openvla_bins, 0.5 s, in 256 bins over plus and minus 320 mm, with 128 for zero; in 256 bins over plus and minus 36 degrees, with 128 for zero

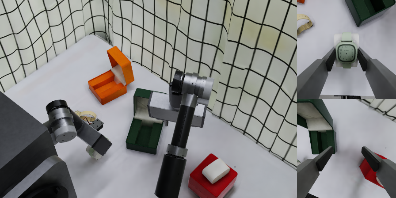R 86 79 1151, 6 41 91, 97 19 -16, 56. L -156 137 1181, 22 39 89, 76 50 -40, 34. Camera 1092, 0 -63 -78

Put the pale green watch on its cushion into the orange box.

128 128 128 128 128 128 174 128 124 128 129 128 131 72
